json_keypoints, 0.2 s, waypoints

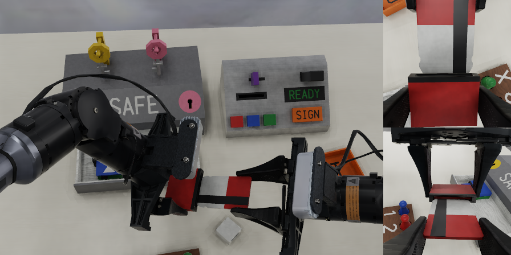R 232 -44 178, 26 88 -39, 97 -23 12, 47. L 256 41 154, 0 -52 -85, -97 22 -13, 63. Camera -16 37 729, 55 -2 -84, -4 -100 0
{"right": {"points": [201.0, -150.6, 224.2, 199.8, -36.8, 173.5, 264.4, -52.1, 181.7]}, "left": {"points": [256.2, 103.4, 256.9, 216.2, 49.9, 149.0, 296.2, 32.1, 159.8]}}

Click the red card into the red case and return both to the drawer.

{"right": {"points": [202.7, -147.5, 223.6, 223.6, -38.8, 175.9, 244.6, -43.8, 178.7]}, "left": {"points": [256.3, 103.9, 256.7, 236.2, 45.9, 151.5, 276.5, 37.0, 156.9]}}
